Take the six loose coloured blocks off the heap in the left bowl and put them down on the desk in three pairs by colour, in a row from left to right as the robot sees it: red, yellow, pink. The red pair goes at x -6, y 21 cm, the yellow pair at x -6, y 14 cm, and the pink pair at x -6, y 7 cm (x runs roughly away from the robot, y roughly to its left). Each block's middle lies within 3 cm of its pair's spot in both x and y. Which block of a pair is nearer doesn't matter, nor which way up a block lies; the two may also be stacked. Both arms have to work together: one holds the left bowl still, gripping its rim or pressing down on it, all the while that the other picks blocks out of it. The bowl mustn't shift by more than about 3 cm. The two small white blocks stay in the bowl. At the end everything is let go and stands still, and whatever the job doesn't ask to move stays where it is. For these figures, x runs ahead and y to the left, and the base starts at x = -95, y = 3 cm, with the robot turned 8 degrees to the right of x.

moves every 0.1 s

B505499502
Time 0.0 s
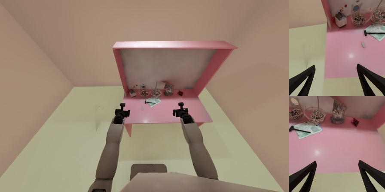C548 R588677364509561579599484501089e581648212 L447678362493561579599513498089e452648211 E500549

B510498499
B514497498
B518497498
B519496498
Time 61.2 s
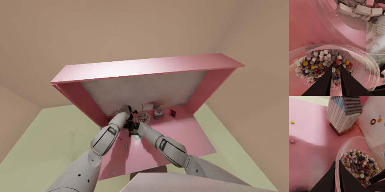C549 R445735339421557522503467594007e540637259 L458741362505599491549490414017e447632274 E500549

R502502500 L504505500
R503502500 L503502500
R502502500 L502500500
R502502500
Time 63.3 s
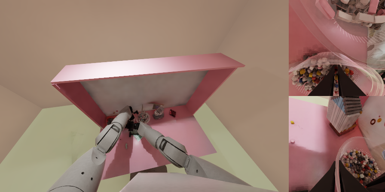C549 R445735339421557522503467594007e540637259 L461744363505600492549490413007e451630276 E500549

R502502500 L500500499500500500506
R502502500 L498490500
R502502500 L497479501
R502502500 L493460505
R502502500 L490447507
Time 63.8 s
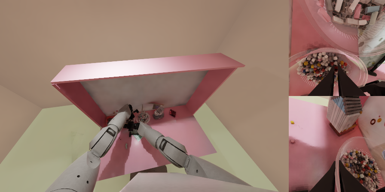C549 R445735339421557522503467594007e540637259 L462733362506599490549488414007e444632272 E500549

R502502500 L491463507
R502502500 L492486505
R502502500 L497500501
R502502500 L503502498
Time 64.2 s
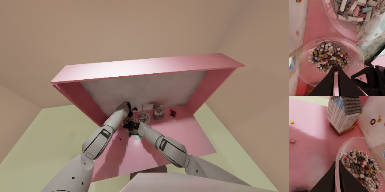C549 R445735339421557522503467594007e540637259 L458726364505599491549490414007e437632270 E500549

R502502500 L503501500
R502502500 L503499501
R502502500 L502499501
R502502500
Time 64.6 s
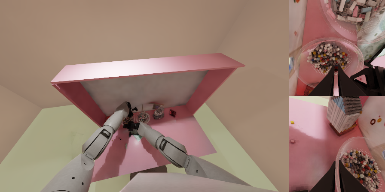C549 R445735339421557522503467594007e540637259 L459727364506599491549490414007e436633269 E500549

R502502500
R502502500 L489494493
R502502500 L478488485501499501500
R502502500 L467487478
R502502500 L458490475
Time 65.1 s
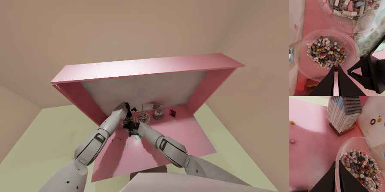C549 R445735339421557522503467594007e540637259 L454722359505600493549491413006e428634263 E500549

R502502500 L459490475500498502500
R502502500 L464488477
R502502500 L468486477501499501500
R502502500 L468487477e475501470
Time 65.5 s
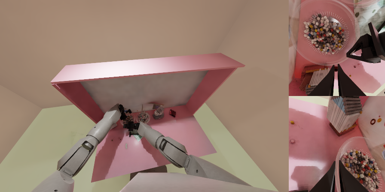C549 R445735339421557522503467594007e540637259 L442716351504600494551493414006e415633252 E500549

R502502500 L466489474500498501500e477501468
R502502500 L469493472501498501500
R502502500 L473496467
R502502500 L473497466500499502500
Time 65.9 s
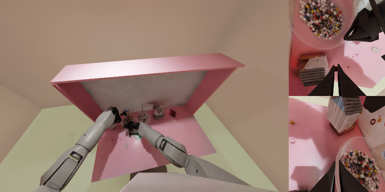C549 R445735339421557522503467594007e540637259 L432713340504600495552494415006e406633240 E500549

R502502500 L473501466
R502502500 L474503467e486500464
R502502500 L475510467500499501500e492503465
R502502500 L478516466
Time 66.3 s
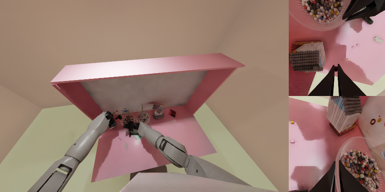C549 R445735339421557522503467594007e540637259 L421714330503600497554496416006e401633228 E500549

R502502500 L481522467500500501500
R502502500 L478522471
R502502500 L475521475500499501500
R502502500 L475522476500499501500e503504478
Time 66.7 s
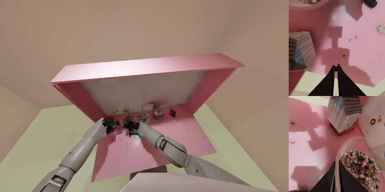C549 R445735339421557522503467594007e540637259 L414722319502600498554497416006e400634218 E500549

R502502500 L475522477501498501500e505505478
R502502500 L478525475
R502502500 L485528471499500500500
R502502500 L483527473
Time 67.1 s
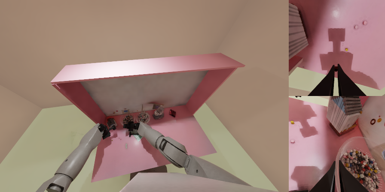C549 R445735339421557522503467594007e540637259 L405731311501600500555499417006e401635212 E500549

R502502500 L481527477500499501500
R502502500 L481525482
R502502500 L489517488
R502502500 L495515492
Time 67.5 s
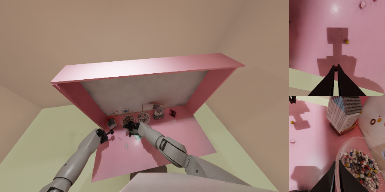C549 R445735339421557522503467594007e540637259 L399740305499600499556500417006e402635209 E500549

R502502500 L495515495
R502502500 L495516494
R502502500 L496512495
R502502500 L497509499
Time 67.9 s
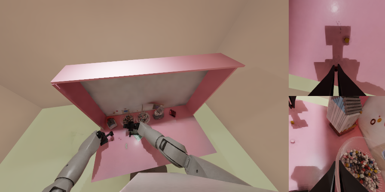C549 R445735339421557522503467594007e540637259 L397746302499600499556500417006e404637209 E500549

R502502500 L497507500
R502502500 L497506500
R502502500 L498506499
R502502500 L498507499
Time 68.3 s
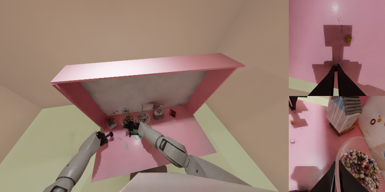C549 R445735339421557522503467594007e540637259 L396748301499600500556500417006e405637209 E500549

R502502500 L498506499
R502502500 L499503501501499500514
R502502500 L500501501501499500512
R502502500 L501500500500500499507
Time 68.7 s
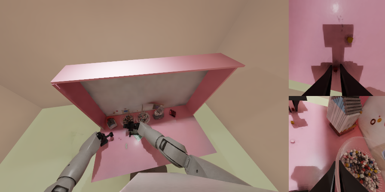C549 R445735339421557522503467594007e540637259 L396749301500600500556500417017e405638209 E500549

R502502500
R502502500
R502502500 L498500500
R502502500
R502502500
R502502500
R502502501
R502502501
R502502500
R502502500
R502502500
R502502501 L501485502
R502502500 L502471503
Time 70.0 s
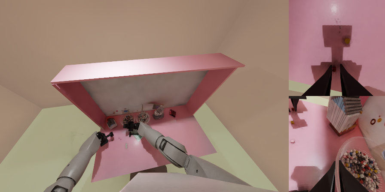C549 R445735339421557522503467594007e540637259 L397747302501600499556499417017e404637209 E500549

R502502500 L505463509500500500508
R502502500 L505466511498500501508
R502502500 L512471515497500500500
R502502500 L516473520497500499500
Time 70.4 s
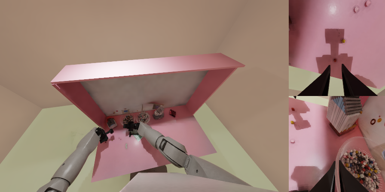C549 R445735339421557522503467594007e540637259 L401734305502600495557495418024e400634210 E500549

R502502500 L518474526498500498500
R502502500 L517475527498500499500
R502502500 L516475526498499500500
R503502500 L518475526498499499500
